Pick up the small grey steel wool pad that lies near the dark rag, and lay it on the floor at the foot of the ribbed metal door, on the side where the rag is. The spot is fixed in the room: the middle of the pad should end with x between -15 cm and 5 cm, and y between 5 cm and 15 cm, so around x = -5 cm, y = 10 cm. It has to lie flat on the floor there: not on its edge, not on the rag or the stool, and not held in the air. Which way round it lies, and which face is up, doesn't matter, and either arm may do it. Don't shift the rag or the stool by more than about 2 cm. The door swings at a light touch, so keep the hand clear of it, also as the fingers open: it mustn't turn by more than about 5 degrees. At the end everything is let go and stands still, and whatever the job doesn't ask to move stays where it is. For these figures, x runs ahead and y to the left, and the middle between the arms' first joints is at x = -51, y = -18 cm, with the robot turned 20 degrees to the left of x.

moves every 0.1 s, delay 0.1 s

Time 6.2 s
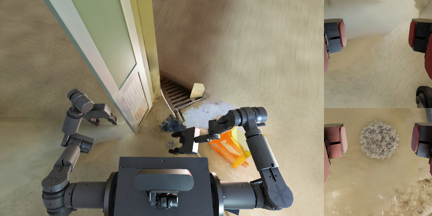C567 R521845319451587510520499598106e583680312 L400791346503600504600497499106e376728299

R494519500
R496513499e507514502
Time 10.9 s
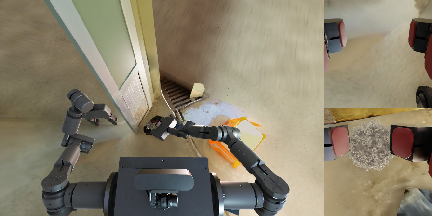C567 R474850363446573542561499579030e570712303 L400791346503600504600497499106e376728299

R500503501
hold
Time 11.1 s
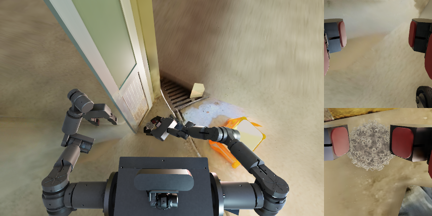C567 R474851363447573542562499579030e571714302 L400791346503600504600497499106e376728299

hold
hold
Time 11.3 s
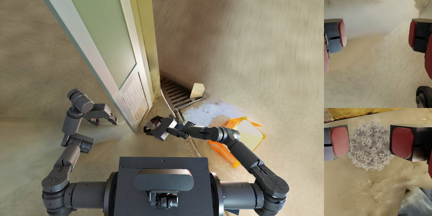C567 R474851363447573543562499579030e571714302 L400791346503600504600497499106e376728299

R500500500500501500540
R500499500500501500540
R500498500500500500540
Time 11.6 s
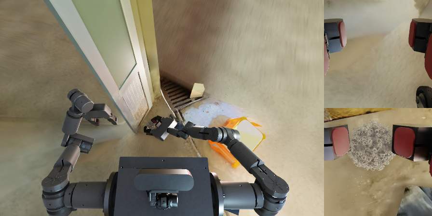C567 R475852364447573543563499578050e571714302 L400791346503600504600497499106e376728299

R500499500500500500540e505501503
R500499499500500500534e505501502
